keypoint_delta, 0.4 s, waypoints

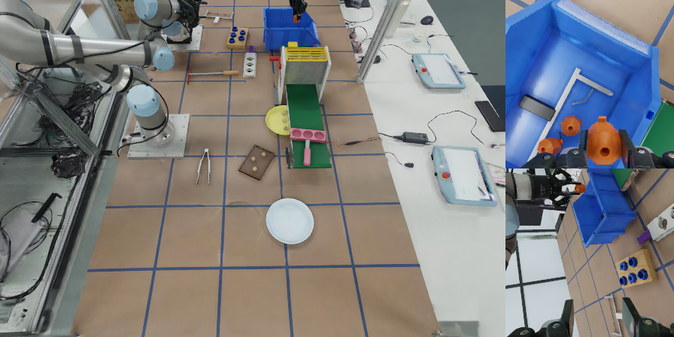R -213 633 1143, 51 44 74, -25 90 -36, 48. L 233 817 1412, 11 99 0, 48 -5 -88, 32. Camera 998, 0 87 50, 100 1 0

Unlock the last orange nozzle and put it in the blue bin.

R500500500501496502499504498 L524626532460504527489499470
